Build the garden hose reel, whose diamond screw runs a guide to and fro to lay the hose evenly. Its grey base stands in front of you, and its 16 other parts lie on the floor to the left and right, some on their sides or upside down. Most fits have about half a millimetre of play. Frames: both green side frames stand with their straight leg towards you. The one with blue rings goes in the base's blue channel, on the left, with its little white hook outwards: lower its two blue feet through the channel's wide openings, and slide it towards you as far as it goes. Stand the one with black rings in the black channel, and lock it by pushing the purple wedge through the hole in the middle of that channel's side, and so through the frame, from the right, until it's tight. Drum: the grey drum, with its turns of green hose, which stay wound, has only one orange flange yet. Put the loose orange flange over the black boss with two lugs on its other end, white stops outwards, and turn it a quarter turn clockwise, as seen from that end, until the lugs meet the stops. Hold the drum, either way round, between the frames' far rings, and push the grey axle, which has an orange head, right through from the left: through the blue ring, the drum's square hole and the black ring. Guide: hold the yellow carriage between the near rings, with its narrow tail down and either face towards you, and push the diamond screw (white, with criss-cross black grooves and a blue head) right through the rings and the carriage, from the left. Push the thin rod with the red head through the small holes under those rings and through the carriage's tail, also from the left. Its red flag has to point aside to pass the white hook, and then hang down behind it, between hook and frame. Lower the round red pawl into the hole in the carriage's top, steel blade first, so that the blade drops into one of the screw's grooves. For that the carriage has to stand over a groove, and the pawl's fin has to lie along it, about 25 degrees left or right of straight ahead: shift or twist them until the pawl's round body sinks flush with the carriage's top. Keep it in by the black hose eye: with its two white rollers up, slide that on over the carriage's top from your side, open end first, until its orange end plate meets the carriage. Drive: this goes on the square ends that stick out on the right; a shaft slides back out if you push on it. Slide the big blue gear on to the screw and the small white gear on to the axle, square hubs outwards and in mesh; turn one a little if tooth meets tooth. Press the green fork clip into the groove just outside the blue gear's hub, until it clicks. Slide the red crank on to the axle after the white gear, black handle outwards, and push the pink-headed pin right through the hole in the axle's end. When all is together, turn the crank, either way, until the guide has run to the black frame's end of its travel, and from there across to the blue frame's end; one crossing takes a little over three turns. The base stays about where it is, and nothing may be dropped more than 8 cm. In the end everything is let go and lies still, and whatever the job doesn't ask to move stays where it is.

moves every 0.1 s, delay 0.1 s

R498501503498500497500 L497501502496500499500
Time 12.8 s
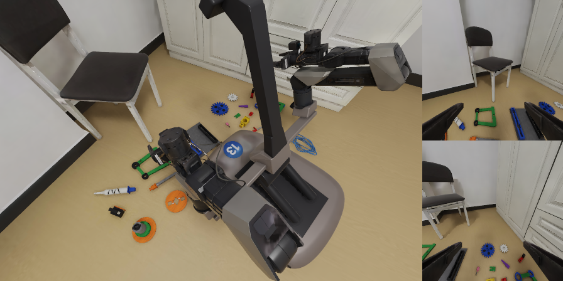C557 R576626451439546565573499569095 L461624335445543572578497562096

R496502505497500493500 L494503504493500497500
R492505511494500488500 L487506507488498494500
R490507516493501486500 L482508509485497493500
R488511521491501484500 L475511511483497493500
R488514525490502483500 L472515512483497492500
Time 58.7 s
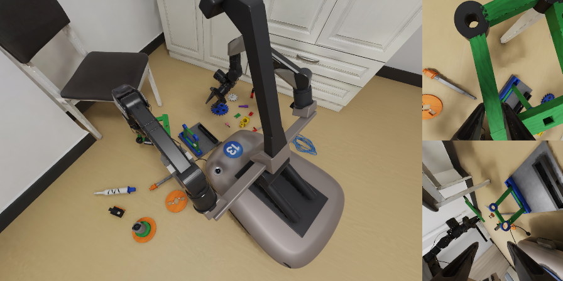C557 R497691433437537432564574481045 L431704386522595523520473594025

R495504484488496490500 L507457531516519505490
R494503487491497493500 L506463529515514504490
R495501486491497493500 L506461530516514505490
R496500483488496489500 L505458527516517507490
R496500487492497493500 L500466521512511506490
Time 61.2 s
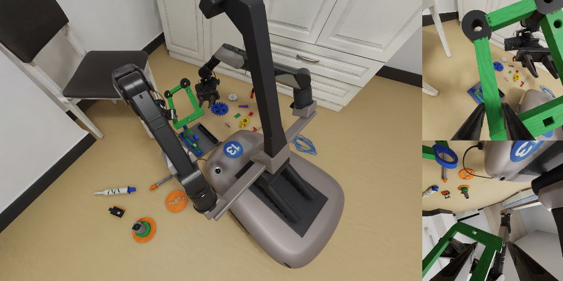C557 R493664406481499402591462483045 L456671395537575556593467483024

R500494488497498497500 L510509499504506502490
R500493490498498498500 L509508499503506501490
R499494491 L508506500503505501490
R499496491 L508506499503504501490
R499496491 L508506499504505501490
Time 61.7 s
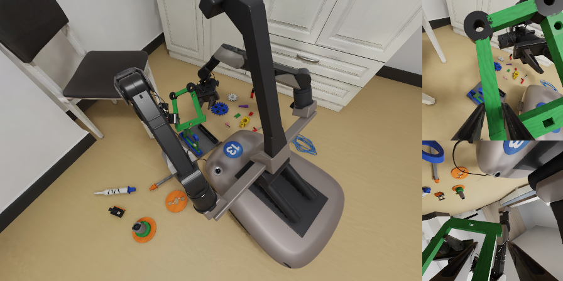C557 R492663402482498402590459485045 L459674395538573556593472475024

R499497491 L509506499504505501490
R499497494 L506504500502503500490
R500497496 L505502500
R500498498 L504500501
R500499498 L504500501
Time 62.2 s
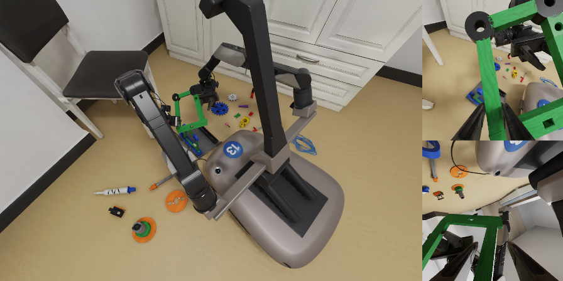C557 R492662401483498402590459485045 L460675394539572557592474471024

R500499498 L503500501
R500499498 L503500501
R500499498 L503500501
L502500500
hold
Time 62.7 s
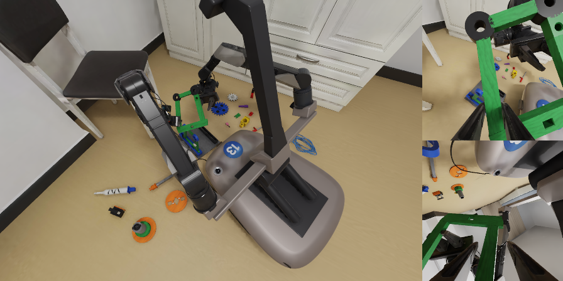C557 R492662400483498401590459485045 L461675394540572557592473470024

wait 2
L499500500504501500490
L499500499507503501490
L498502498508504501490
L498502497508503501490
L498502497509503501490
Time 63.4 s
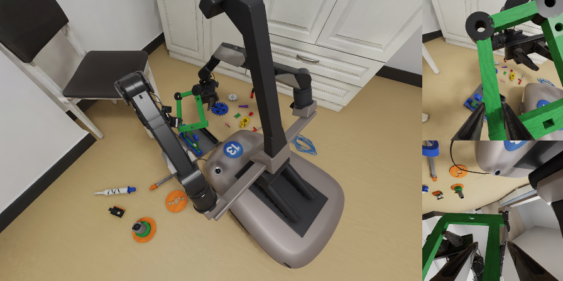C557 R492662400483498401590460485045 L461674395543565563590478461024

L499502497509504500490
L498503498504502500490
L497503498
L497501499
L498501499
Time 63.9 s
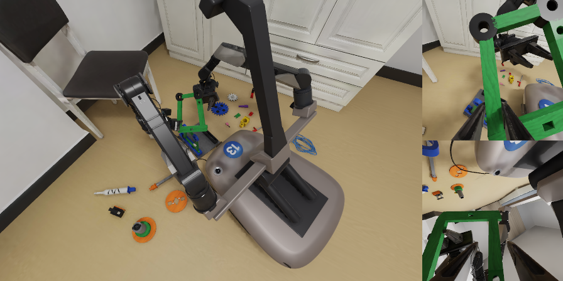C557 R492662400483498401590460485045 L462675394546560566588481456024

L498501499
L498500499
L498500499
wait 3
R499501492499501500500
R497501483
R498499477500501502500
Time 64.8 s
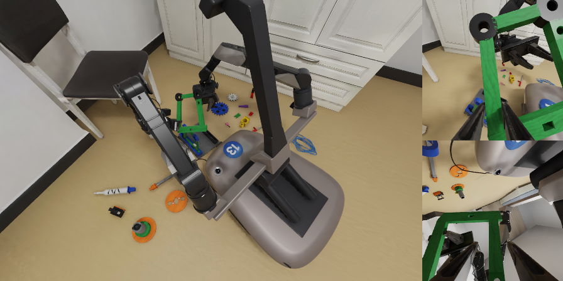C557 R491663398481497402589458484045 L461675394545560566588481457023

R498497477500501503500
R500496486
R500497488
R499500489500501501500
R499500488
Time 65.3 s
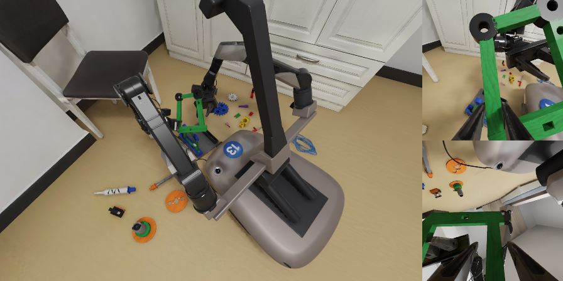C557 R490663390480496402590460483045 L461675394545560566588481457023

R500500490
R499499492
R499500492
R499500493
R499500494
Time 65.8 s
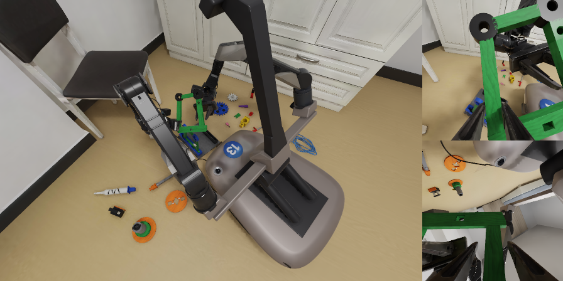C557 R490662386480496402590461483045 L461675394545560566588481457023

R499500494
R500500496500500501460
R500500498500500501460
R500500500500500500468
R500500500501500500477
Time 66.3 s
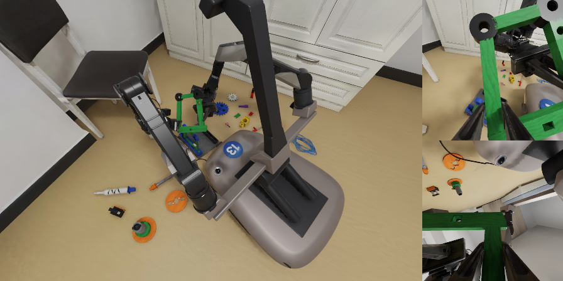C557 R489662385480496402591461483024 L461675394545560566588481457023

R500501500501500500477
R500500500500500500477
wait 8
L500500501500500500514
L500501500500500500512
L500500500500500500510
hold
hold
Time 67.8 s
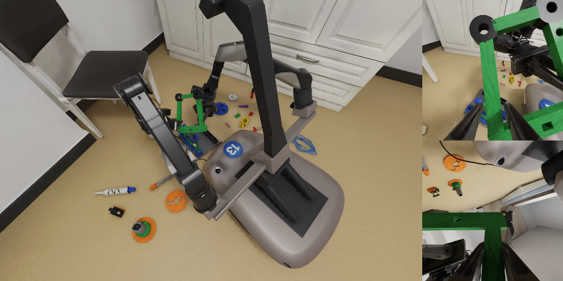C557 R489663385480496402590461483024 L461675394545560566588481457034

hold
L495495494
L491489487
L487484483
L486482483
L490488490
L495494496
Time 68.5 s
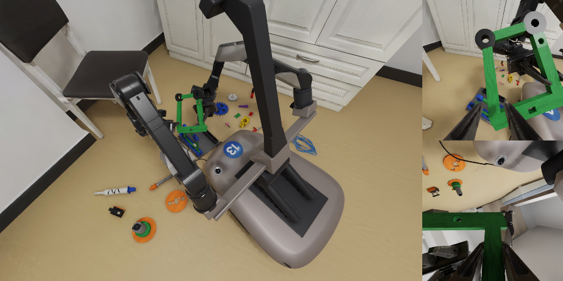C557 R489663384480496402590461483024 L457669388545560566588481457034

L499498499
hold
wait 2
R500507505503502500490 L495494493
R501514509506504500490 L490488488
R502520512510506500490 L483502486496496501500
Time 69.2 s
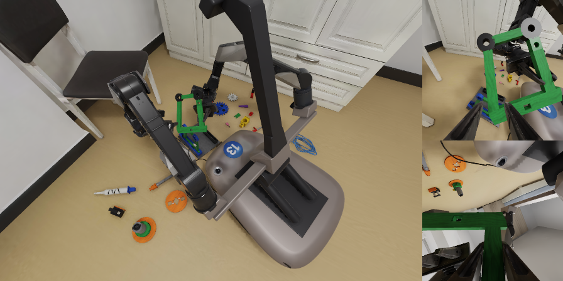C557 R490665384479499402590462481024 L456667384546560565588480456034

R503521514512507500490 L481519486492493502500
R501514513509505500490 L487522488492495501500
R502512513509505500490 L491527489491495500532
R501515514511506501490 L490533490490494501532
R503516515511507501490 L490537489489494501520
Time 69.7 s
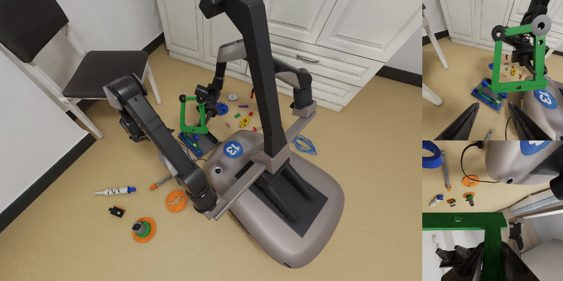C557 R491674389470516406588466466024 L450677379539570560592477467062

R503516516511507500490 L492538486489494500500
R504515517511507499490 L493538485489494500500
R503514518511507500490 L493538484489494501500
R503513519511507500490 L494538483489494501500
R504514520510507500490 L495537482489493501500
